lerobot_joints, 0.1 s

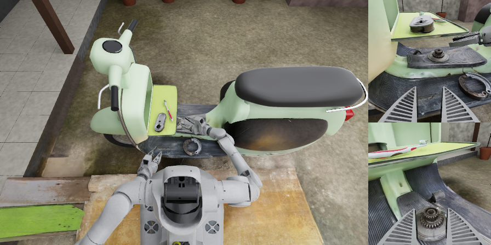R joints -39 -34 -26 -97 24 -23 28, 616 -16 178, 59 70 -40, 76 -65 0, 55. L joints 115 36 -3 -153 -27 22 18, 353 167 203, 84 -22 -50, -25 -97 1, 44. Camera -185 -4 1423, 54 -1 -84, -1 -100 1
{"right_j1.pos": -39.5, "right_j2.pos": -34.0, "right_j3.pos": -25.5, "right_j4.pos": -97.0, "right_j5.pos": 24.4, "right_j6.pos": -22.8, "right_j7.pos": 27.5, "right_grip.pos": 46, "left_j1.pos": 114.9, "left_j2.pos": 36.3, "left_j3.pos": -3.4, "left_j4.pos": -152.6, "left_j5.pos": -27.1, "left_j6.pos": 22.0, "left_j7.pos": 17.8, "left_grip.pos": 37}

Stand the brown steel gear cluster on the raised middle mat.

{"done": true}
